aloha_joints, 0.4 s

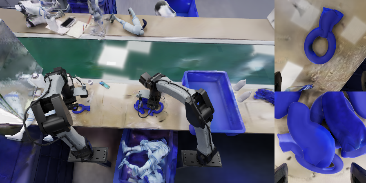R joints 41 123 98 -68 3 -36, 303 -53 62, -2 -7 -100, 98 -22 0, 76. L joints 23 99 73 -66 -1 89, 275 428 98, -4 0 -100, -91 -40 4, 97. Camera -107 48 922, 50 1 -87, 3 -100 1
[0.397, 1.733, 1.279, -1.158, -0.011, 1.553, 0.99, 0.721, 2.151, 1.712, -1.192, 0.045, -0.626, 0.77]

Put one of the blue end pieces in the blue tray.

[0.398, 1.696, 1.304, -1.172, -0.006, 1.555, 0.99, 0.717, 2.161, 1.669, -1.143, 0.045, -0.611, 0.76]
